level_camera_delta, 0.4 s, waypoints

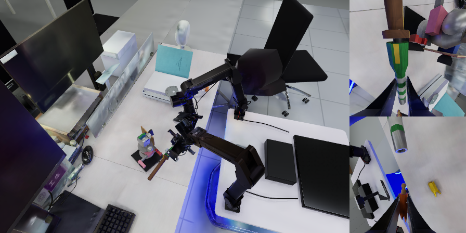R 103 914 644, 20 84 -50, -62 50 60, 14. L 2 905 519, -44 86 24, -71 -50 50, 18. Camera 1023, 0 79 62, 100 0 0

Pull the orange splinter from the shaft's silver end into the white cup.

R511478556501489511486 L517477509478535517482
